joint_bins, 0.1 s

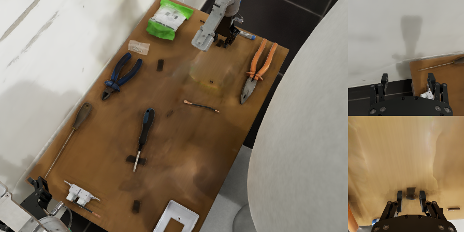R joints 38 57 -87 -68 3 16 40, 310 -421 16, 0 -1 -100, 99 -14 1, 30. L joints 12 18 7 -106 -16 37 -1, 463 219 199, 79 -15 -59, -18 -98 1, 69. Camera 147 201 862, 19 -37 -91, -89 -46 0

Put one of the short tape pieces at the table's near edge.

128 127 128 130 128 127 128 111 128 128 128 128 128 128 128 255
